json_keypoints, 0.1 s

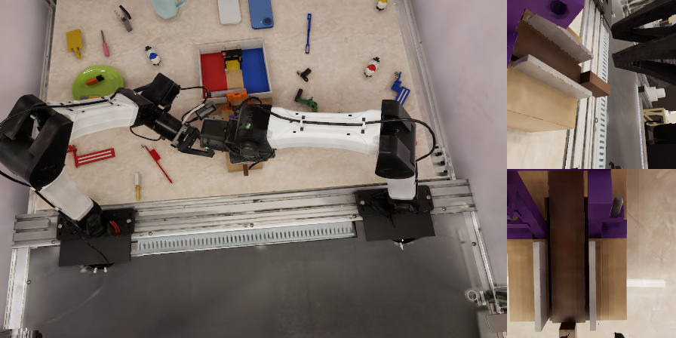R 137 -24 111, 24 0 -97, 6 -100 1, 27. L 148 84 93, -51 -78 -35, -43 -12 89, 21. Camera -143 -11 912, 28 -2 -96, -8 -100 0
{"right": {"points": [108.2, -23.9, 227.6, 135.2, -0.4, 110.7, 137.8, -47.1, 111.3]}, "left": {"points": [209.3, 177.9, 135.2, 138.9, 81.4, 111.4, 156.6, 86.2, 74.8]}}

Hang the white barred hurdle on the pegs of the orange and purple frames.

{"right": {"points": [135.3, -58.3, 238.7, 153.6, -30.4, 119.4, 162.6, -91.0, 122.4]}, "left": {"points": [209.3, 177.8, 135.1, 138.9, 81.3, 111.4, 156.6, 86.1, 74.7]}}
